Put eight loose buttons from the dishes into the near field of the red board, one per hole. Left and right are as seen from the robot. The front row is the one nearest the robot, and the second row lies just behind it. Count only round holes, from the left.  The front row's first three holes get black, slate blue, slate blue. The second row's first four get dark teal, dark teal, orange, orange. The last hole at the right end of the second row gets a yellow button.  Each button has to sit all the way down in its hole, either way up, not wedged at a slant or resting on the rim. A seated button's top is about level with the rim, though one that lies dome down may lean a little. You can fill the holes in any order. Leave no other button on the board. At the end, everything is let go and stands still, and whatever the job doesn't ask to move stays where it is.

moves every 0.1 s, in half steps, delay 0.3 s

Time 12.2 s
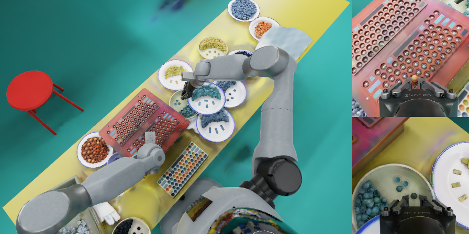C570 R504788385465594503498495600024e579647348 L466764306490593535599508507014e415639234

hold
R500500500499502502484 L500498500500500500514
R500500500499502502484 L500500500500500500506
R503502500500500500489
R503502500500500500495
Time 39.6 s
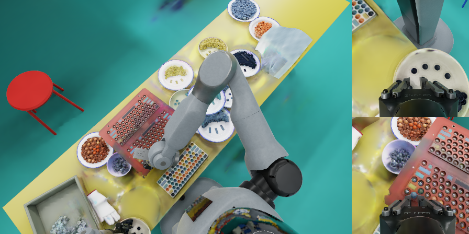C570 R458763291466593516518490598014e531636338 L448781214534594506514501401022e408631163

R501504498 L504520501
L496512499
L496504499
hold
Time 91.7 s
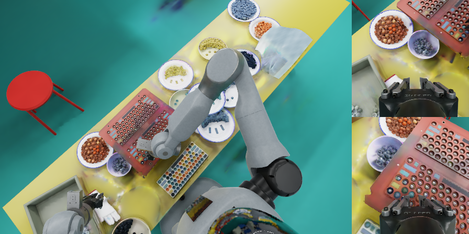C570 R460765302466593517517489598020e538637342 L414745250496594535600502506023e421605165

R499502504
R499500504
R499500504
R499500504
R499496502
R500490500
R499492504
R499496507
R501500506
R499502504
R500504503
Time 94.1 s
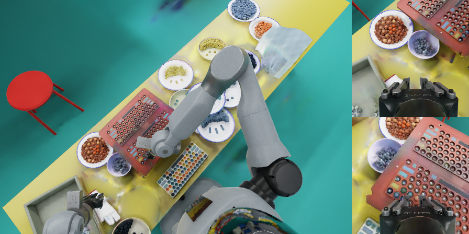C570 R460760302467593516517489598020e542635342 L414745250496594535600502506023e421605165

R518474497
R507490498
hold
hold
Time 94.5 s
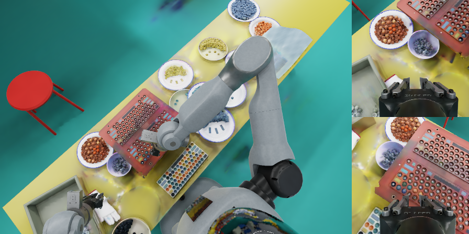C570 R466748301466593511516494599024e554628343 L414745250496594535600502506023e421605165

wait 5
R490512487
R481524473
R472540456
R465550448498498499500
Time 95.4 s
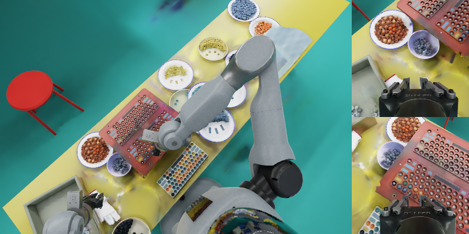C570 R467747301466593511516495599024e554628343 L414745250496594535600502506023e421605165

R470552449
R474548460
R483536473
R487528481
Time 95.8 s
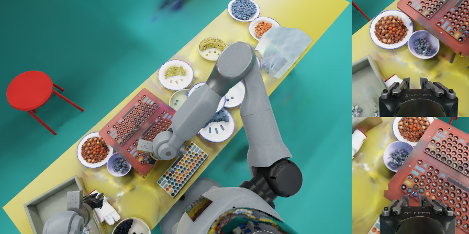C570 R460756291466593510515495599024e541633342 L414745250496594535600502506023e421605165

R491516492
R497506497e500514503
Re505510504
hold
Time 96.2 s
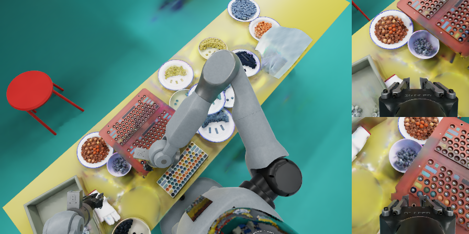C570 R458761287466594509515496599024e534638340 L414745250496594535600502506023e421605165

hold
hold
R486510498493498502500
R475518495485496503500
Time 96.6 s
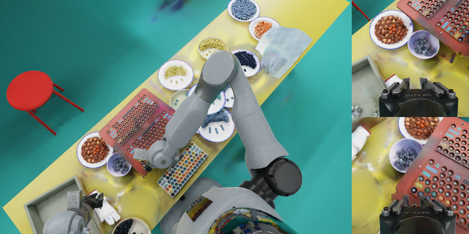C570 R458762287466594510515495599024e534640341 L414745250496594535600502506023e421605165

R483514504489498501500
R495508509
R500506503
R502508501e506518505
R500506500e506518505
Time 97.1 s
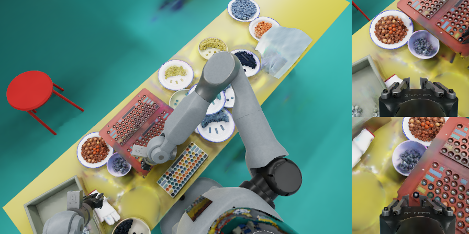C570 R454764286465593502513502599024e536642342 L414745250496594535600502506023e421605165

R500504500
R497502500
R497504500
hold
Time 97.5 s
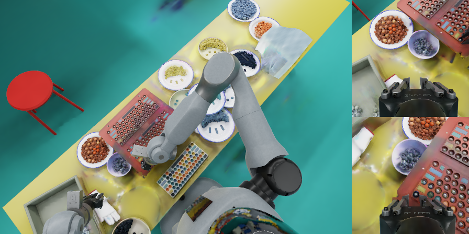C570 R455765286465594502513503599024e536644343 L414745250496594535600502506023e421605165

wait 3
R500478503
R502454504
R521434525504502501500
R543430546507502501500
R547440550507502501500
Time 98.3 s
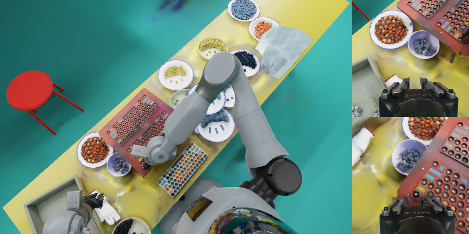C570 R455763286465594502513502599024e538643343 L414745250496594535600502506023e421605165

R544452547507504501500
R537468534
R528476523504502498500e531464494
R515488510e511474493
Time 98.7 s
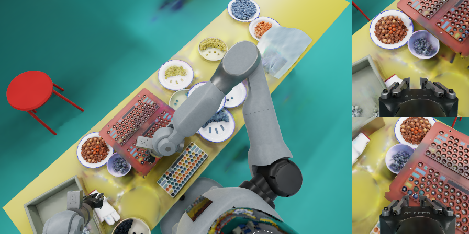C570 R462751295465593507514498599024e549634344 L414745250496594535600502506023e421605165

R504496501
hold
hold
hold
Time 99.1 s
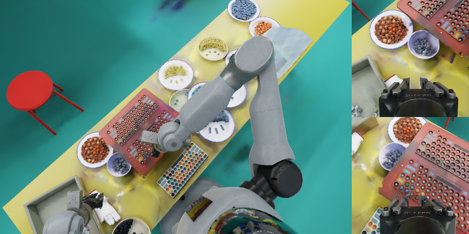C570 R466746300465593510516495599024e555629344 L414745250496594535600502506023e421605165

hold
hold
hold
hold
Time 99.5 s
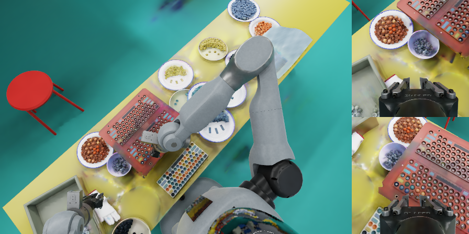C570 R466746299465593510516495599024e555629344 L414745250496594535600502506023e421605165

hold
hold
hold
hold
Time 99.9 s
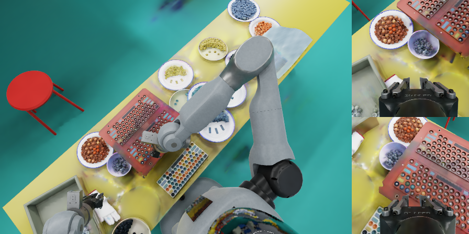C570 R466747299465593510516495599024e555629344 L414745250496594535600502506023e421605165

hold
hold
hold
hold
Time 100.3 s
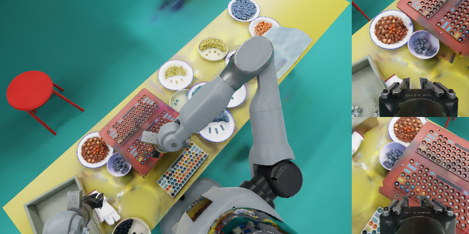C570 R466747299465593510516495599024e555629344 L414745250496594535600502506023e421605165

done
